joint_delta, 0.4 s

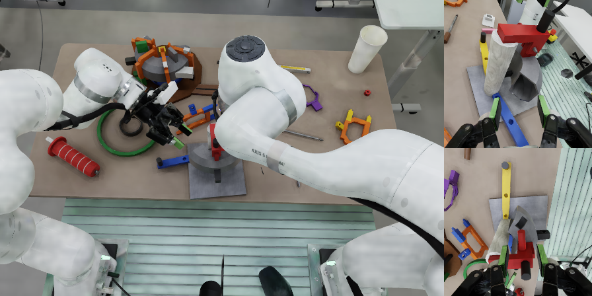R joints 20 -22 31 -128 12 110 130, 272 -32 223, 0 1 -100, -99 -11 0, 40. L joints -17 -7 2 -142 -60 102 116, 312 105 132, -43 -76 -49, -89 27 36, 58. Camera -150 0 1036, 44 0 -90, 2 -100 1

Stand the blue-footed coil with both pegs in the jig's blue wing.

R500504501505499500502501 L518453504427408573192490
